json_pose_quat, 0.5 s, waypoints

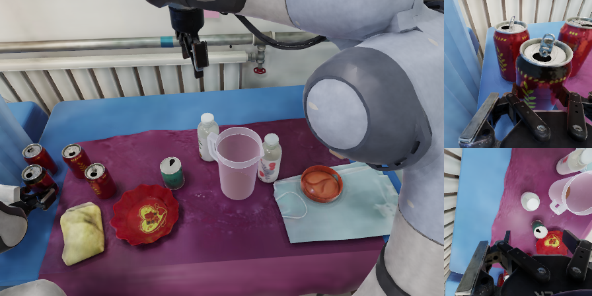R 588 5 351, 0 0 -100, -94 -35 0, 87. L 468 488 40, 89 -16 -43, -18 -98 1, 66. Camera -70 -38 818, 64 -2 -77, -6 -100 -2
{"right": {"position": [0.588, 0.005, 0.351], "rotation": [0.000, -0.821, 0.572, 0.002], "gripper": 0.087}, "left": {"position": [0.468, 0.488, 0.040], "rotation": [0.051, 0.843, -0.073, 0.530], "gripper": 0.066}}

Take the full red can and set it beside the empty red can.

{"right": {"position": [0.590, 0.006, 0.351], "rotation": [0.002, -0.820, 0.572, 0.001], "gripper": 0.088}, "left": {"position": [0.466, 0.491, 0.039], "rotation": [0.041, 0.840, -0.065, 0.537], "gripper": 0.026}}
